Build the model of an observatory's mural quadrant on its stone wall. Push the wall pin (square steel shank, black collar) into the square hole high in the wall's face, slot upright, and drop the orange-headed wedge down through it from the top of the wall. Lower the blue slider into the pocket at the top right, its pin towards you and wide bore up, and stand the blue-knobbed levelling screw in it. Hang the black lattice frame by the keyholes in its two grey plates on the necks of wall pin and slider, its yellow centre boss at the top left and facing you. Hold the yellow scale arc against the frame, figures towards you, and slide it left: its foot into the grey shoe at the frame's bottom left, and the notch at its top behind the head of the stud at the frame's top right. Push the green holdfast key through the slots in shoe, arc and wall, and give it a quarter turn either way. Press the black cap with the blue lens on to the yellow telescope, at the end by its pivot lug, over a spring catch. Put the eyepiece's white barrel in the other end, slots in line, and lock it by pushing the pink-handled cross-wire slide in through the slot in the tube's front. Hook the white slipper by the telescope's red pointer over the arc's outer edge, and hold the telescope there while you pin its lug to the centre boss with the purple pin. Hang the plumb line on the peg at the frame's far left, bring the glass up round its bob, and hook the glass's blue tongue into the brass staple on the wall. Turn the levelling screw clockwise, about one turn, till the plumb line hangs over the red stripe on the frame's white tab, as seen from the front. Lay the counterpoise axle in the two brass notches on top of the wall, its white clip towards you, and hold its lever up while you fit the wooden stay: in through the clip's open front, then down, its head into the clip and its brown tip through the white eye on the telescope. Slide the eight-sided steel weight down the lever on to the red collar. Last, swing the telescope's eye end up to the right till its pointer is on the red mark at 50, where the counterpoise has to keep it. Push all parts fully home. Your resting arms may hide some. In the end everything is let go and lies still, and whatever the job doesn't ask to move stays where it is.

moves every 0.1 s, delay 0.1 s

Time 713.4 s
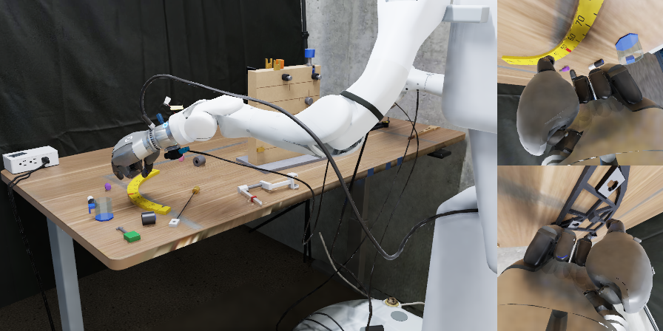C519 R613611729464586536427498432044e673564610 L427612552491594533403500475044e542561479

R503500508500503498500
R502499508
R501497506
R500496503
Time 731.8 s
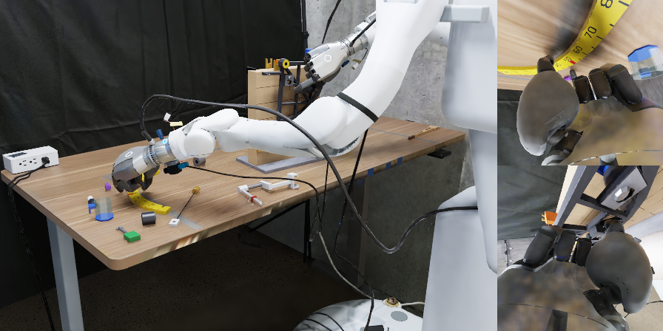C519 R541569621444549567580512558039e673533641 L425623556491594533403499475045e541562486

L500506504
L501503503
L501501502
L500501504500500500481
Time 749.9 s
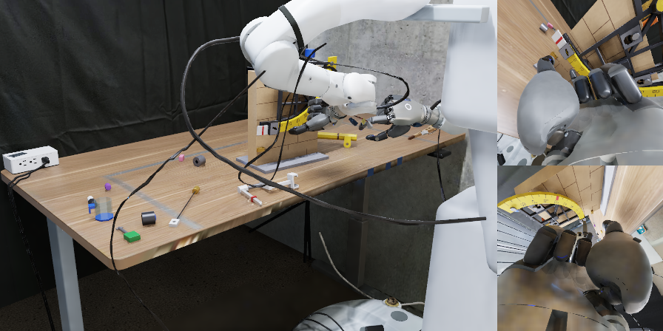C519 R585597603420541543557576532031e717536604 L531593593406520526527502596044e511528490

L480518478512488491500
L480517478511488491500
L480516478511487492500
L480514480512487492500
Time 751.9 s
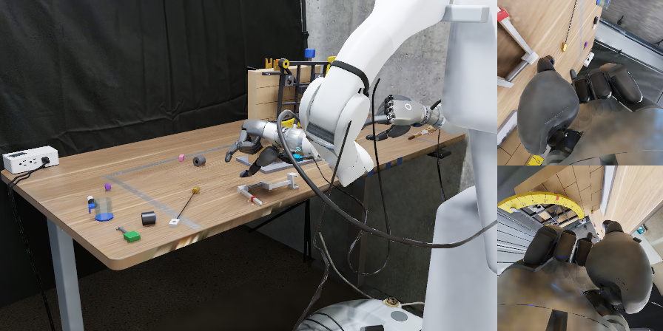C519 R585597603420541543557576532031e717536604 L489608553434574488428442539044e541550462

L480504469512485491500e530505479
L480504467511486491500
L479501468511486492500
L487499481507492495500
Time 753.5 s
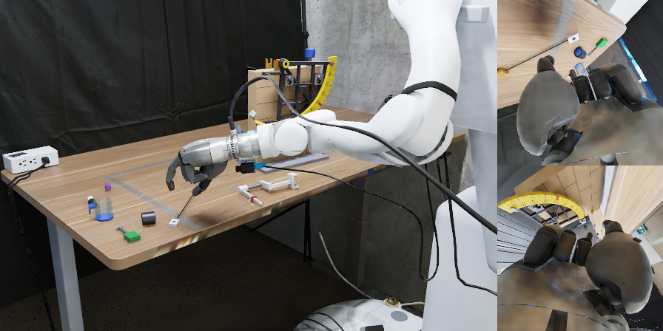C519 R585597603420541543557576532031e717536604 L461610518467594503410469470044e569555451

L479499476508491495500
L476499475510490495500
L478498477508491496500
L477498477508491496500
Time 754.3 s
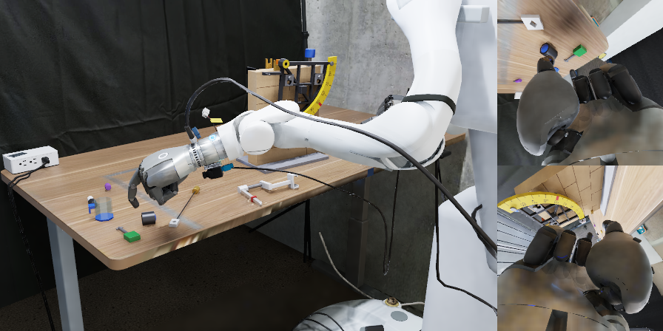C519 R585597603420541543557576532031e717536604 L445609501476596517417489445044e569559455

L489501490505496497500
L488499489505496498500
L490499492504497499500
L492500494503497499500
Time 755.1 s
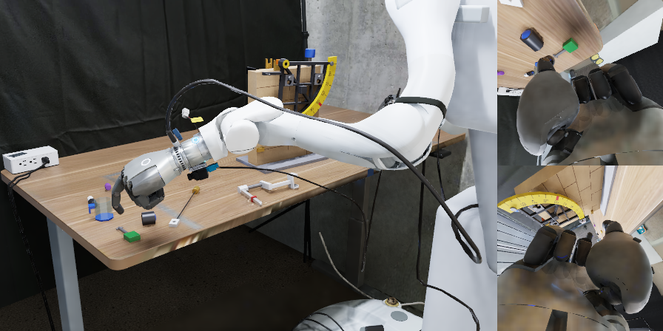C519 R585597603420541543557576532031e717536604 L439609495479595524422498438044e566560458

L495500497
L497500499
hold
hold
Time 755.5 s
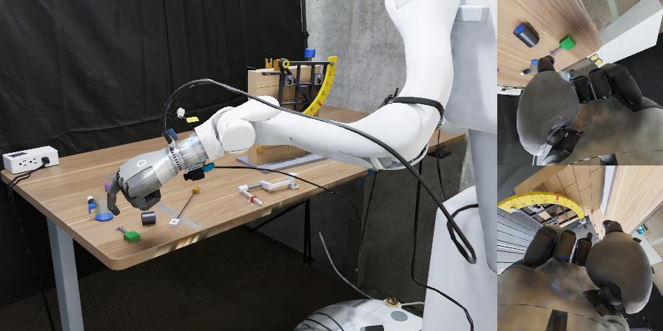C519 R585597603420541543557576532031e717536604 L438609494479595524422499437044e566560458

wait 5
L503513496502500500500
L505523493502501501500
L506521491
L505518491
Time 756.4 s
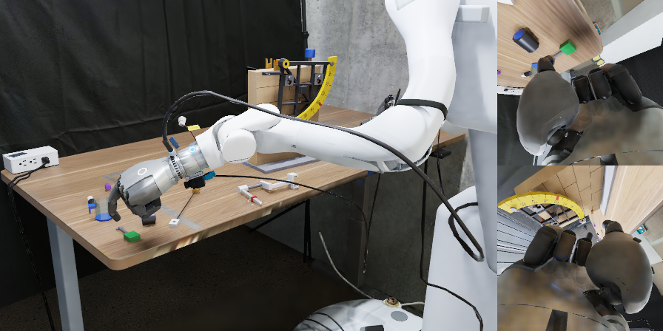C519 R585597603420541543557576532031e717536604 L439615493479594527422500438044e568561459

L503515493501500500500
L504513494
L502511496
L500510498
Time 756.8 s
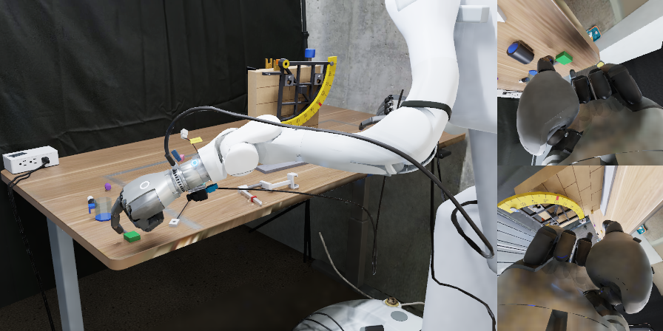C519 R585597603420541543557576532031e717536604 L440619491479594527421501438044e569562459

L501510500
L501509501
L500508502
L500508502
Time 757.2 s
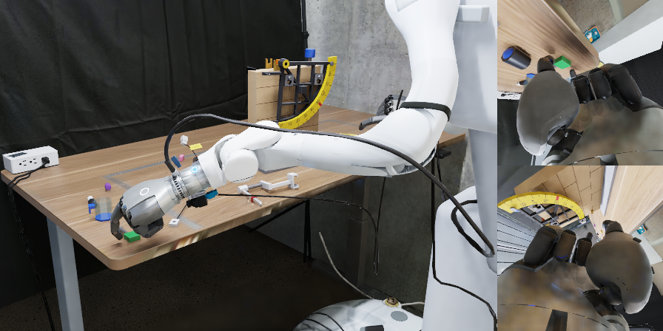C519 R585597603420541543557576532031e717536604 L439623491479594527422501438044e569563460

L501507502
L501505501
L501503501
L499501502500500500480
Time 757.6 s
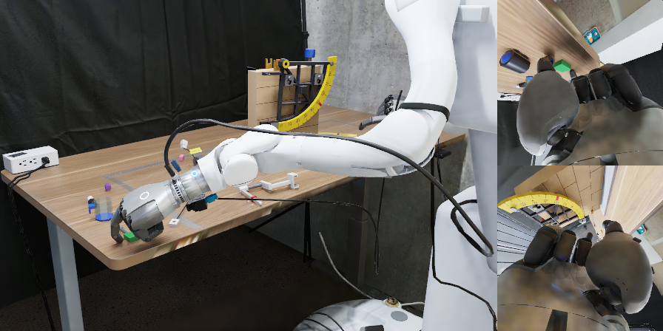C519 R585597603420541543557576532031e717536604 L439624491479594527422501438044e569563461

L498500504500500500480
L498500503500500500468
L500501502500500500475
L500501500500500500480
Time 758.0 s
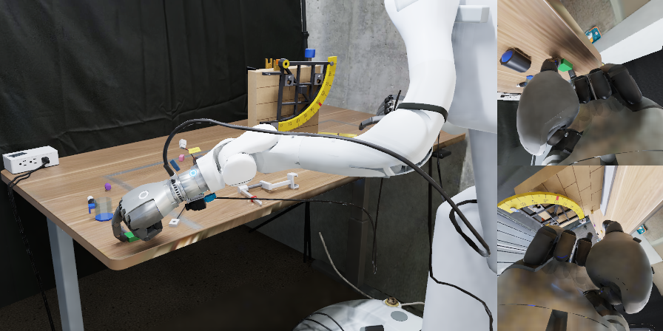C519 R585597603420541543557576532031e717536604 L439624492479594528422501438023e569563461

L501501500500500500480
L501501500500500500480
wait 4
L501487500
L501473500
L504466510500504502490
L509468520501507504490
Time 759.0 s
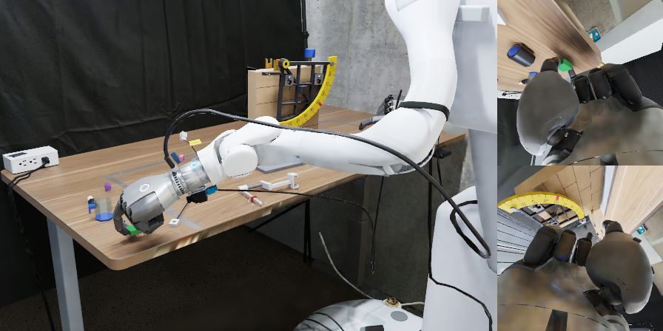C519 R585597603420541543557576532031e717536604 L440617494479594528421501439023e570562459

L517480527501509503490
L520488528501510503490
L521493530500510502490
L514497518500506501490
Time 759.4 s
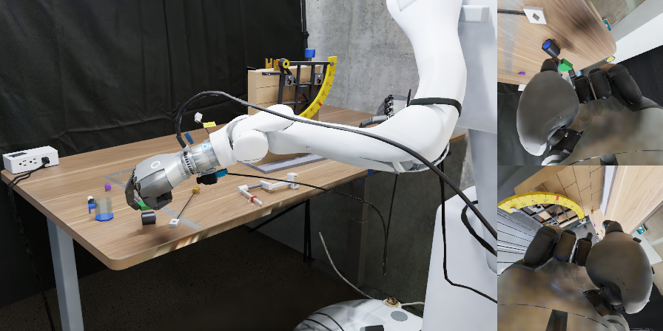C519 R585597603420541543557576532031e717536604 L447610505479592532413498450023e574560456

L514498520500506502490
L518498525500507502490
L522499532500508502490
L514499521500505501490
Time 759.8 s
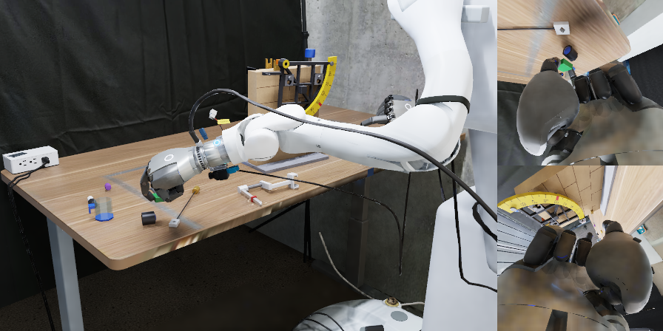C519 R585597603420541543557576532031e717536604 L454609515480592534409495459023e577560454

L515501521499505501490
L518501526499505502490
L522502533499506501490
L515502522499504500490
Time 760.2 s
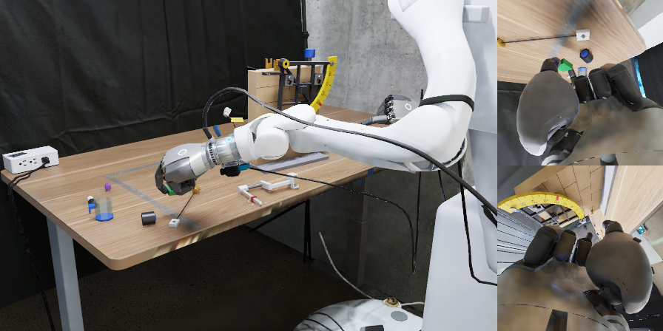C519 R585597603420541543557576532031e717536604 L460610524480592534407493464023e578560455

L513502522499504501490
L515501527499504501490
L519502535499505500490
L512500525500504501490e501506508
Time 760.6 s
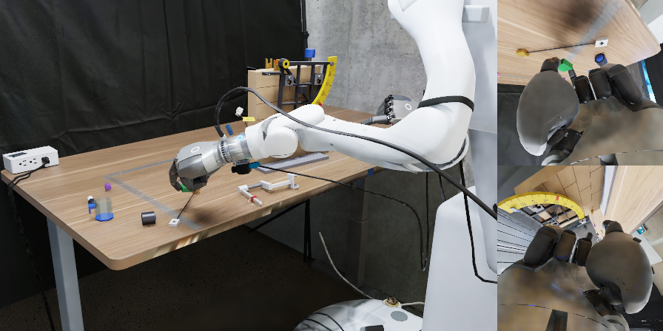C519 R585597603420541543557576532031e717536604 L466611535481592533405492470023e579561457

L512500525500503500490e501507511
L514501528499502500490
L518501537500503499490
L512500526
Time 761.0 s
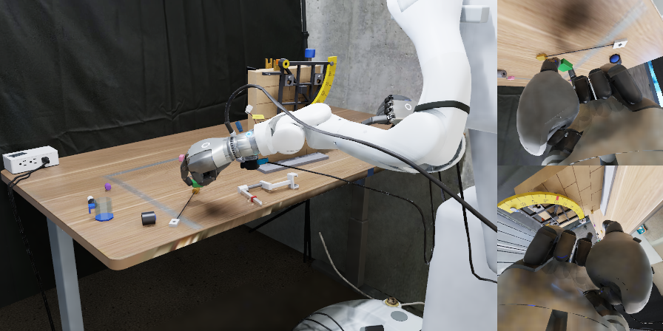C519 R585597603420541543557576532031e717536604 L471612543482593532404491472023e578564460

L511499526
L512500529499502500490
L517501538500503498490
L511500525
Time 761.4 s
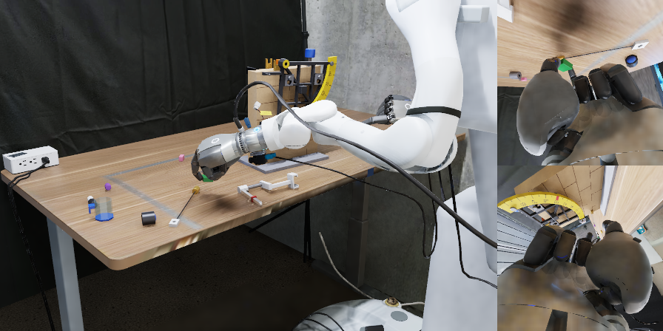C519 R585597603420541543557576532031e717536604 L477613554485593532404493475023e576566465

L510499526500502499490
L512501529
L516501537500503498490
L511500526
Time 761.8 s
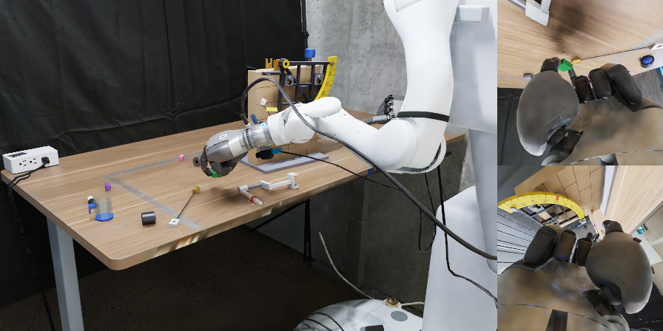C519 R585597603420541543557576532031e717536604 L482614564487594532403494477023e574569472

L510500525501502499490
L513502529500502499490e502507522
L517503534500503497490e503508525
L511501525501502498490
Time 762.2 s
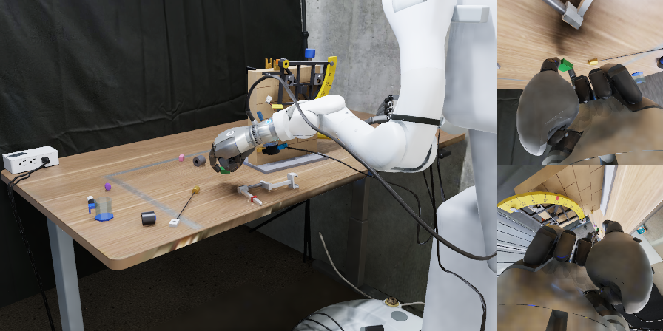C519 R585597603420541543557576532031e717536604 L487615575490594532402497480023e573571478

L508500519501502499490
L508501517
L508502517500502499490
L507501515
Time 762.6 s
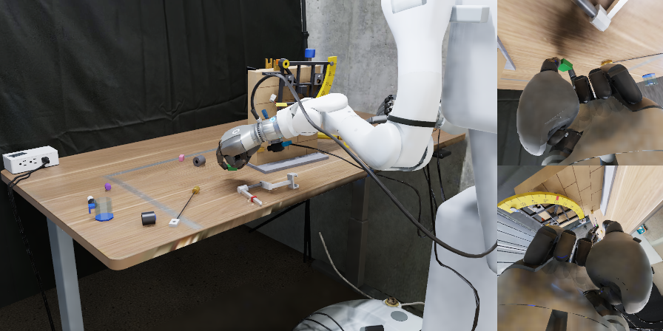C519 R585597603420541543557576532031e717536604 L491616582492594532402498482023e574573484

L504500511500501499490e508503511
L504500510e510503511
L503501507
L502502505500501499490
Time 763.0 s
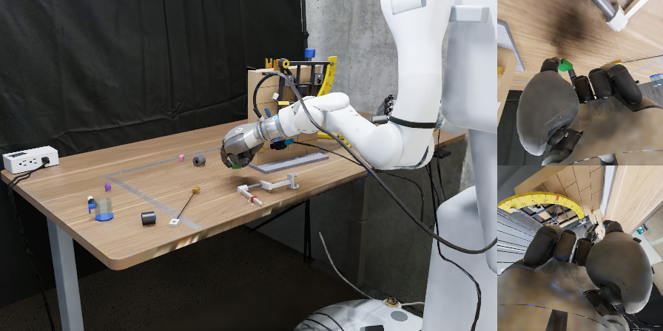C519 R585597603420541543557576532031e717536604 L493616586494594532401499483023e575573487

L503500507
L503500507
L501500505e506501507
L500500503e506501505
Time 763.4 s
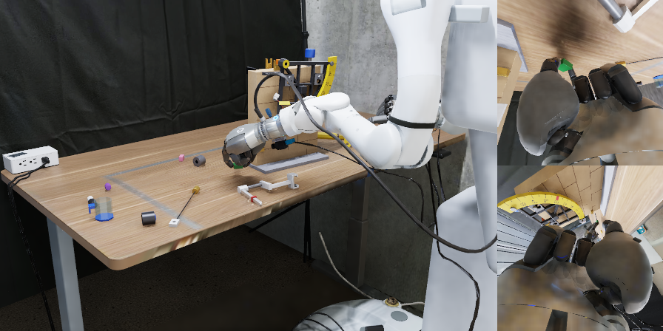C519 R585597603420541543557576532031e717536604 L494616588494594533401499485023e576574489

hold
L499501497
L499500498
hold
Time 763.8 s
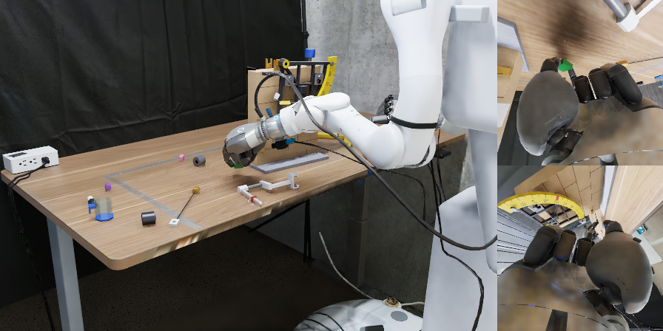C519 R585597603420541543557576532031e717536604 L494617588495594533401500485023e577574490

hold
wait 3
L500506499
L500511499501498501490
L501514499
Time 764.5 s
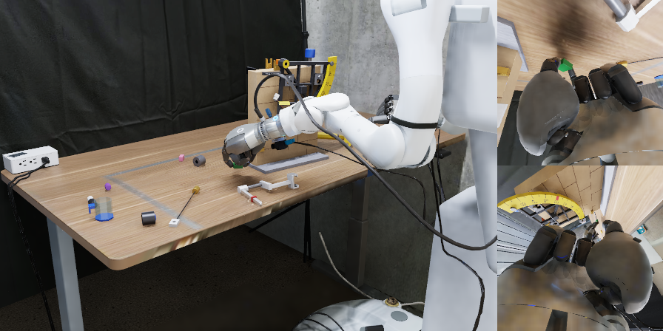C519 R585597603420541543557576532031e717536604 L493618588493594533401499483023e578574490

L502510499
L501507499500499501490
L500507499
L503510500
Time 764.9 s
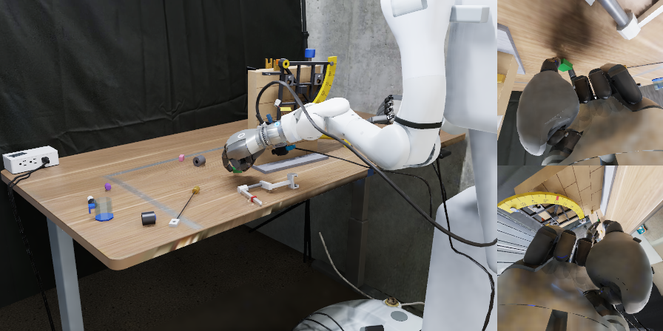C519 R585597603420541543557576532031e717536604 L493621588492594534402498482023e580574490

L501509499
L501509500
L501507499
L501504499
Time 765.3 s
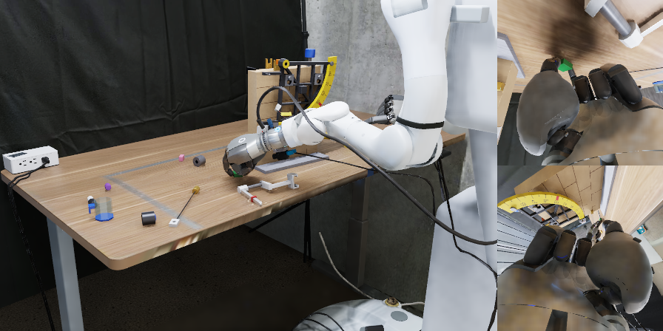C519 R585597603420541543557576532031e717536604 L494624587492594534402498482023e581574491

hold
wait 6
L500500500500499500524
L500500500500499500524
L500499501500500500518
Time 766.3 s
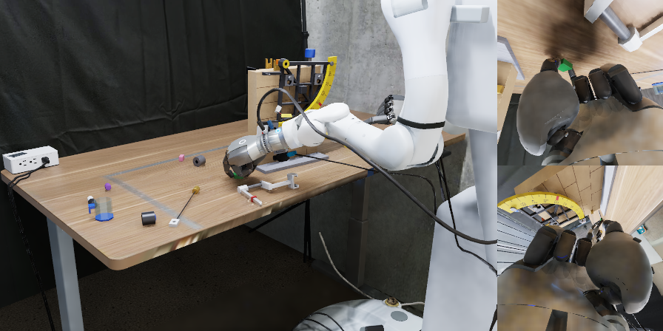C519 R585597603420541543557576532031e717536604 L494624587492594533402498481038e581574491

hold
hold
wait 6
R485503499499500495500 L500491499
R471505497497500490500 L500481498
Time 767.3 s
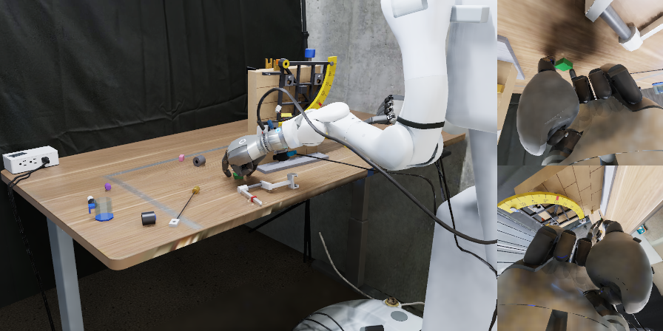C519 R584599602422545543560574532031e716537605 L494623587492594533402498481040e581574491

R464501497497500490500 L500476498
R462500497498500491500 L498478495499502501500
R461500496499500491500 L495480492498504501500
R462499496500499492500 L493481489498505502500
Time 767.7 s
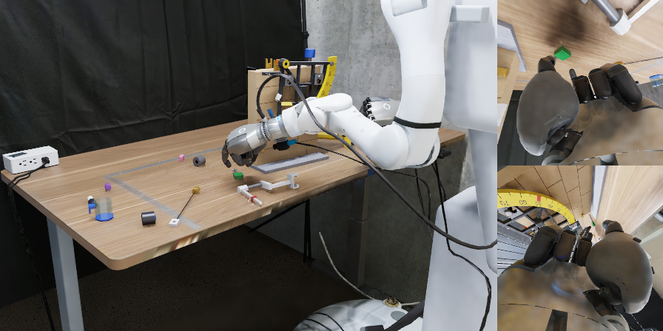C519 R570602601430559541571564528031e710542608 L493614585493594532401498484040e577573487

R462498495501499492505 L488488484496507503500e489495477
R461498495502500492505 L484496478494510503500e486492470
R461496494502500493500 L482500474493510503500
R462497492503500493500 L482499473493510504500
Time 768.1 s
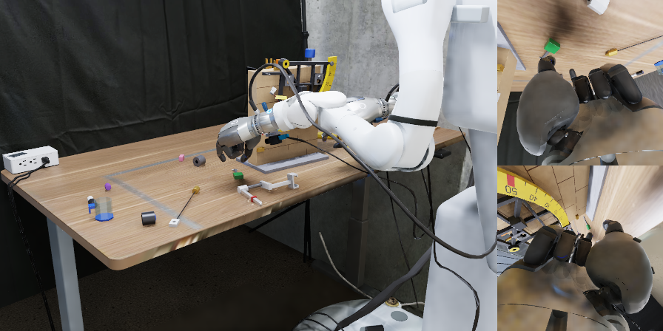C519 R556603598438567542579554529032e700551610 L488611579493596527400493498040e571570477

R461498491505501492500 L483499475493511504500
R462498490505500493500 L483499475492511503500
R462498489505500493500 L483498475492510504500
R463502490506502492500 L483497476493510504500
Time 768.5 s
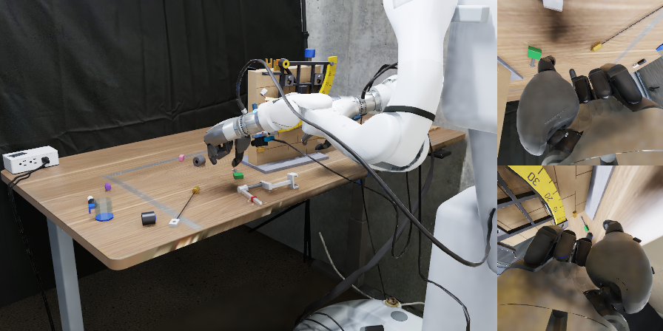C519 R540605594449571548586540531032e682562609 L482610570492598518402489517040e563563464

R463501488505502492500 L484499477493510504500
R464503487505502492505 L483498476493510504500
R464504488506503491505 L484499476493511504500
R465505487506504491500 L484499476493510504500
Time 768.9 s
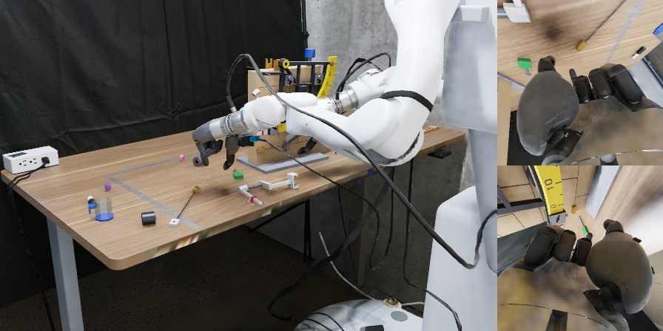C519 R528607590460574555591528530036e664567606 L478609564490599512406487532040e558556456

R465506486507504492500 L484499475492510504500
R465508486508504493500 L485499476492511504500
R467509485508504493500 L484499477493510504500
R467509486509504494500 L485499476493510504500
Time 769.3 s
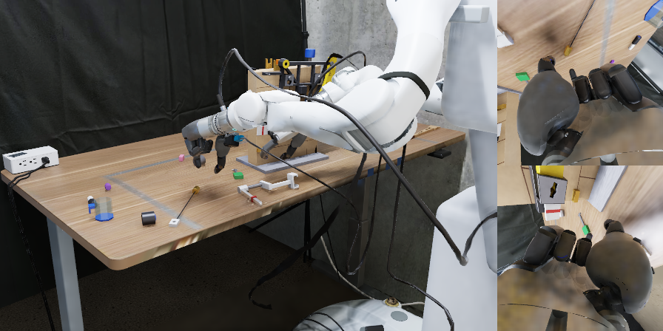C519 R513611584473570566596513525036e642568598 L472609555485599503414486549040e552546449

R466509486511505494500 L485499475492511504500
R470508487510504495500 L485499477493510504500
R469508486511503496506 L484500476493510504500
R468509489514504496506 L485501474492512504500
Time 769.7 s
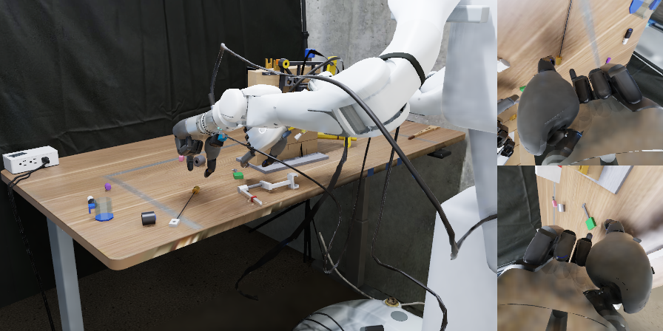C519 R500615580482560578598503520040e625564589 L467608547480598496424487564040e548538446

R473507488512503497500 L486500476493510504500
R487503493506501498500e479487494 L484500473493511505500
R497501500e492494505 L483501468491514505500
R499499505 L487501476493508503500
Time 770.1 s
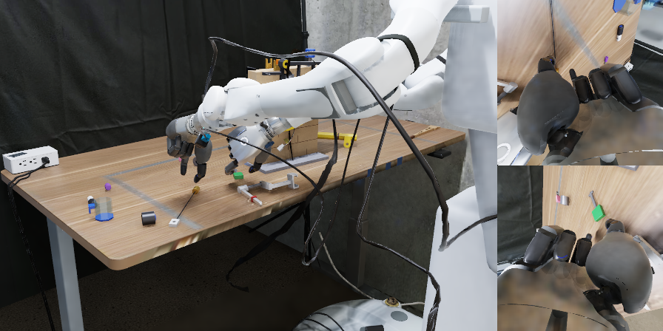C519 R495616576484555582598500519041e616560585 L462608538473596491437489577040e544531444

R500500504 L486501476494508504500
R501501503 L486503471493513505500
R501501502 L487502474494509504500
R501501502 L488502476494508504500
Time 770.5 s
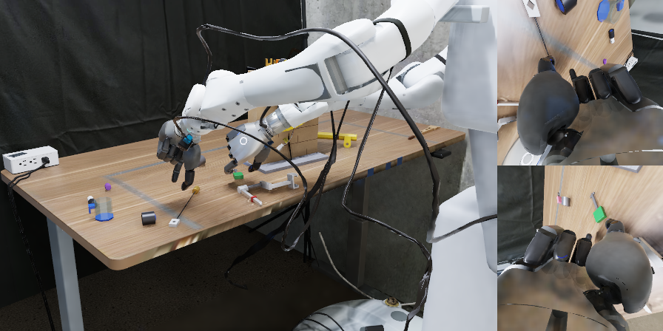C519 R495616577485555582598500519041e616559585 L457609528465593487450493586040e539524444

L489503475494510504500
L487503473494509504500
L493501484497505502500e499500501
Re498498507 L495501488498504502500e501503500
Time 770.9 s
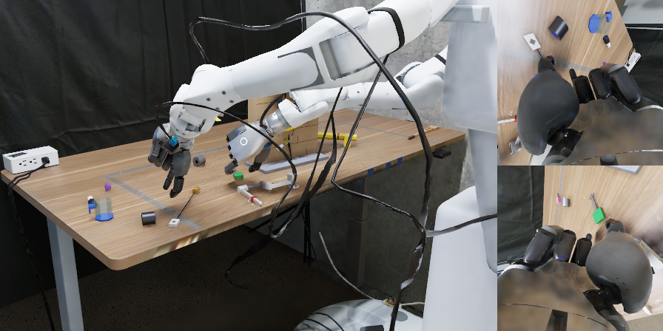C519 R495616577485554582598500518041e615559586 L454610521459590485459497591040e537522445

Re498498507 L494499489498504502500
R499499501 L492499488498504502500
L494499490498503502500
L496501490498502502500
